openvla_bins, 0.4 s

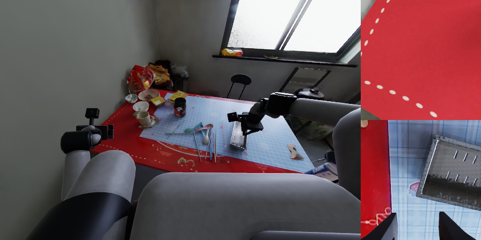R 330 62 555, 0 71 71, 19 -69 70, 26. L -406 54 551, -32 -5 95, 95 -1 32, 89. Base. Camera 627, 0 -71 -71

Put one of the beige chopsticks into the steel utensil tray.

128 128 128 128 128 128 74 128 128 128 128 128 128 253 144 133 132
